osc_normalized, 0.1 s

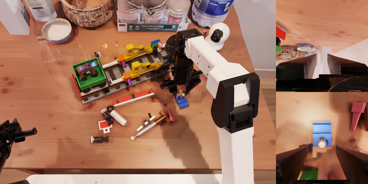R 375 -178 36, -25 -10 -96, -39 92 0, 49. L 206 349 150, 78 20 -59, -25 97 -1, 20. Camera 3 -4 784, 45 -2 -90, 2 -100 3

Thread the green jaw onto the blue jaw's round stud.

[-0.006, -0.002, -0.021, 0.000, 0.000, 0.000, -0.14, 0.000, 0.000, 0.000, 0.000, 0.000, 0.000, 0.54]
